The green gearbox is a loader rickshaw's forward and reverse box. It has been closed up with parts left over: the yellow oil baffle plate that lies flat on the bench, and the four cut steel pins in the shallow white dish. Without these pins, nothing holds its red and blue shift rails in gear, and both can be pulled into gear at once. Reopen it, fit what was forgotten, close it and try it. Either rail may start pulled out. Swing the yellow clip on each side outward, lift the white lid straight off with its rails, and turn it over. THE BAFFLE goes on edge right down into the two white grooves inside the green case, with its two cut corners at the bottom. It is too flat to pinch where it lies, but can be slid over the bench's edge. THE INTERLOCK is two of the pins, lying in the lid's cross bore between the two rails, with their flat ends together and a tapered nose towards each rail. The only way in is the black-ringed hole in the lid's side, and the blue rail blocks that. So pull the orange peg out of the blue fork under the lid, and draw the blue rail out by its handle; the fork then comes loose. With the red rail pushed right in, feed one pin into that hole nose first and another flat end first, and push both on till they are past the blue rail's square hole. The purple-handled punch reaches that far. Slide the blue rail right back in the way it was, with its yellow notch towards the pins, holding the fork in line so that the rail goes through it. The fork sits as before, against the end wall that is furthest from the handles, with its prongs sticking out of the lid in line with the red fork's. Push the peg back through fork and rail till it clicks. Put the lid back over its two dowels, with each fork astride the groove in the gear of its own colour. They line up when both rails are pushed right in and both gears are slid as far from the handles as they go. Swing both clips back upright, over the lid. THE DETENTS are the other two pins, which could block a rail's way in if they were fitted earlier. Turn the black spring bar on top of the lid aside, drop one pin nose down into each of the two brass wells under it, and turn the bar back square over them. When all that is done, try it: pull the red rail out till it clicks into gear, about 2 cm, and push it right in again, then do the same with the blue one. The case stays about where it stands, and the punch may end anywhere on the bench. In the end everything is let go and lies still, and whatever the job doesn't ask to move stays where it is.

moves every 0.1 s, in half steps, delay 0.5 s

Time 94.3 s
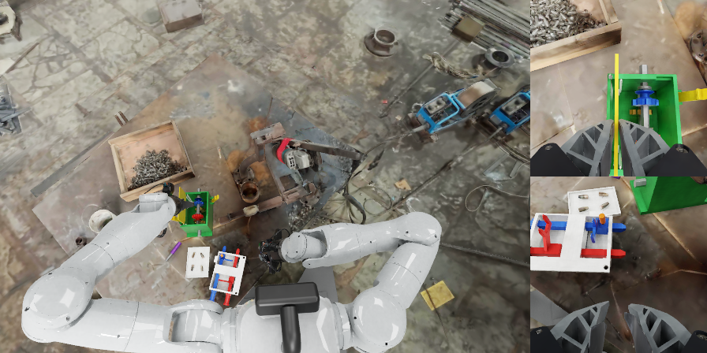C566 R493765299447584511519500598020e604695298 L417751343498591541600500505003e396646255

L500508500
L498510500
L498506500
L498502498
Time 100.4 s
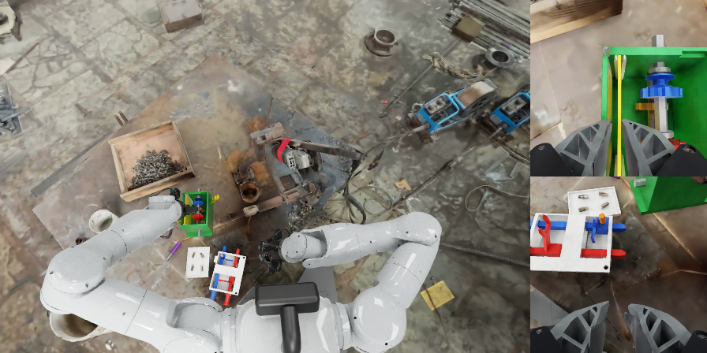C566 R493765299447584511519500598020e604695298 L417767343502594534600499498012e396653265

L550492410515568483500
L553494400517566485500
L553502404515568485500
L550508412515570485500
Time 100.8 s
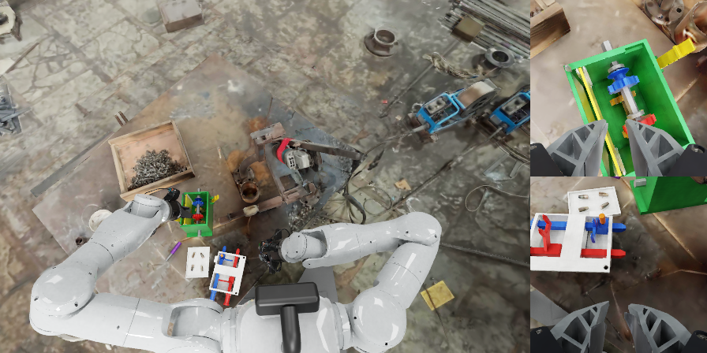C566 R493765299447584511519500598020e604695298 L421762340525591533591490460016e393653257

L550514426513570485500
L547520432511570484500
L545520446513564485500
L544522450511560484500
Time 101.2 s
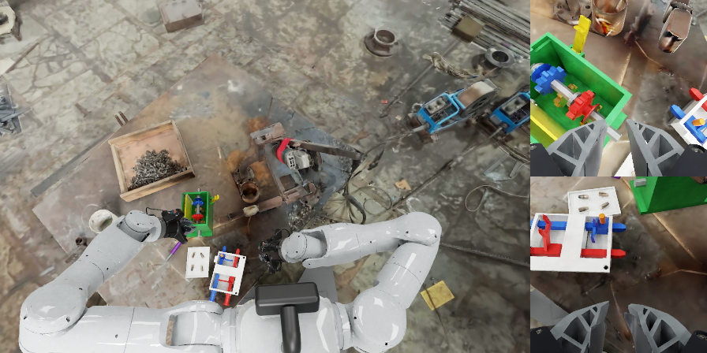C566 R493765299447584511519500598020e604695298 L433762320553582522551489415016e391654249

L542532464506540490500
L539540480504520494500
L531532487502510496500
L520524493
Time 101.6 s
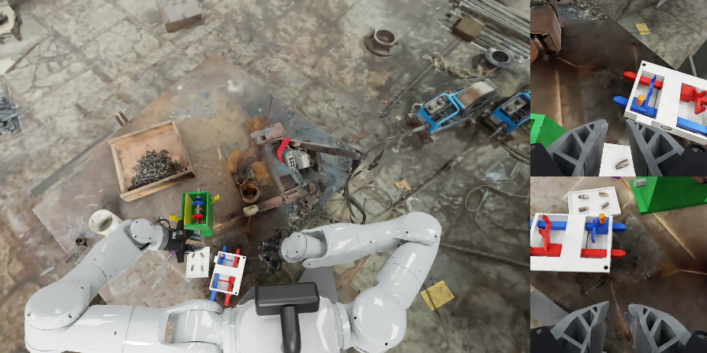C566 R493765299447584511519500598020e604695298 L442765305567574498501496400016e389661251

L508510498
hold
hold
hold
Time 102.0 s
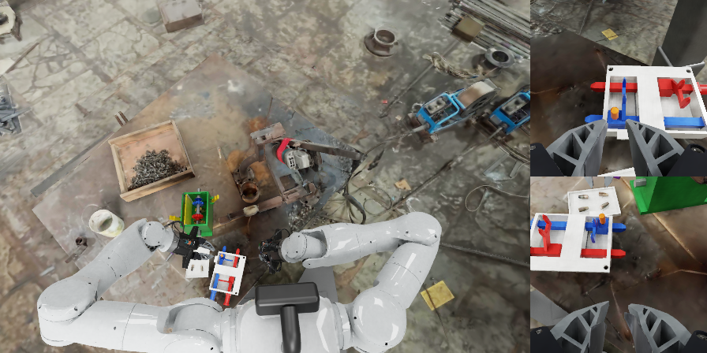C566 R493765299447584511519500598020e604695298 L449772300569571487481500402016e388669253

L510508500
L520520501
L524528499
L522530499
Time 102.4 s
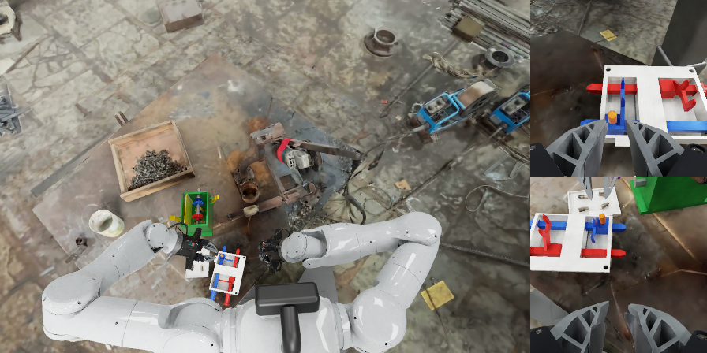C566 R493765299447584511519500598020e604695298 L450774299569571487481500402016e388670257

L512524499
L504518496
L500510498
hold
L502500502500502500483
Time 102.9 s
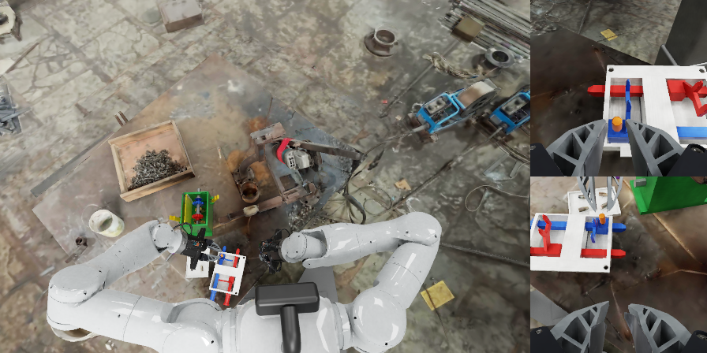C566 R493765299447584511519500598020e604695298 L454779300569571487481501402016e390670261

L502500502500502500483
L502500502500500500492
L502498500500500500492
L502498500500500500492
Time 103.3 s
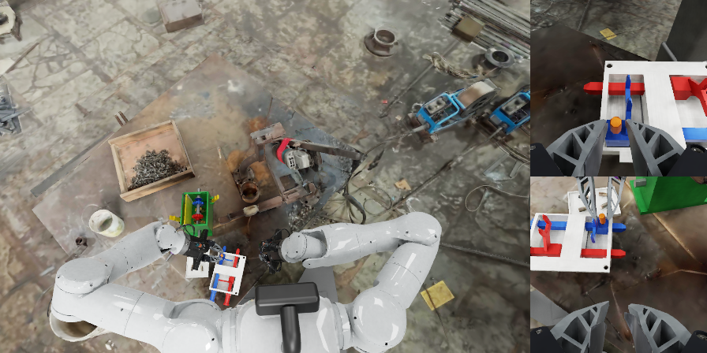C566 R493765299447584511519500598020e604695298 L455781299569571486480500402016e390671264

hold
hold
hold
hold
